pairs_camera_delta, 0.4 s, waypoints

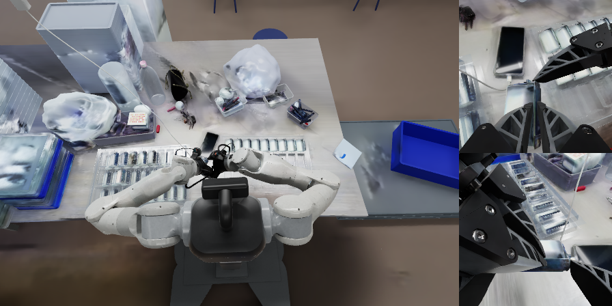R -106 64 1189, -72 12 68, 31 -83 47, 78. L -121 56 1182, 26 -4 96, 94 24 -24, 5. Camera 1232, -2 -46 -89

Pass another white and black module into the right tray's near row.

R: position x=-3 y=-2 z=+4 rotation rx=+0.4 ry=+0.2 rz=+0.0 grip=-3 | L: position x=-1 y=+0 z=+0 grip=-5
